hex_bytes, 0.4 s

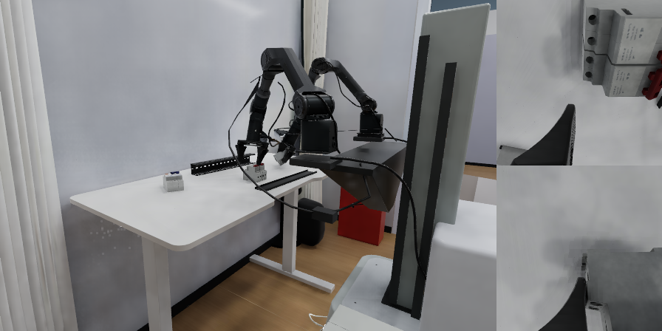R 172 261 1436, -40 91 9, -24 -20 95, 77. L 7 226 1154, -16 96 -22, 80 -1 -60, 89. Camera 314, 0 21 98, 100 0 0

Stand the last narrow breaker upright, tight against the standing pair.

8896FE7E088D5C7529A175C868381B81C7D6875170
